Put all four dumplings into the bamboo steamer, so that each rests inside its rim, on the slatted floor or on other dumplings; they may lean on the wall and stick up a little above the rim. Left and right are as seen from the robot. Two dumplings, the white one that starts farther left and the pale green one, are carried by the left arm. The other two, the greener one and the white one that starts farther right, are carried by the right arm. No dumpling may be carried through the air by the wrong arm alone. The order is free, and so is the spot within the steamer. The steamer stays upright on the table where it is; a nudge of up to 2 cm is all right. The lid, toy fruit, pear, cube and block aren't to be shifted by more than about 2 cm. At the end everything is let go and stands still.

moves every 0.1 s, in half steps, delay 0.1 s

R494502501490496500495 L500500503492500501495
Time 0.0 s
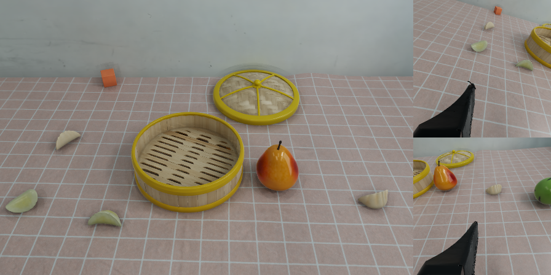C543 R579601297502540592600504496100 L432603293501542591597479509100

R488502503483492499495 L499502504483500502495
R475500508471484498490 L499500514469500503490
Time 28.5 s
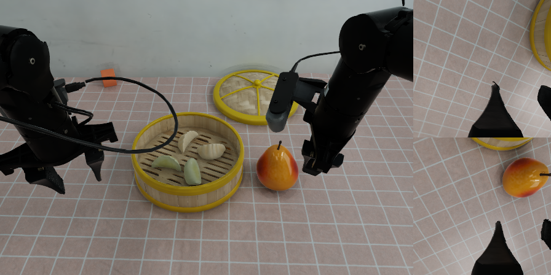C543 R539600346494598520538484591049 L457598334505599515593490535048

hold
hold
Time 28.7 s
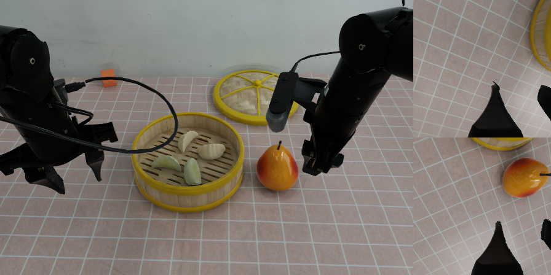C543 R539600346494598520538484591049 L457598334505599515593490535048

done
